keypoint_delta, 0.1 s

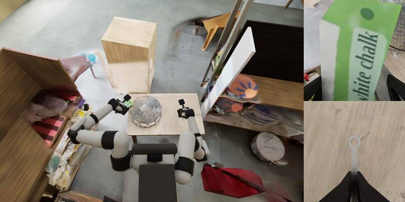R 277 1256 631, -15 87 47, 96 1 29, 7. L -207 1135 602, 6 92 39, 77 21 -60, 74. Camera 1344, 2 86 51, 100 -2 0

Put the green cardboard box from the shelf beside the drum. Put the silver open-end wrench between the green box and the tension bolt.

R546532518515499507503498500 L559504509475491519546508477
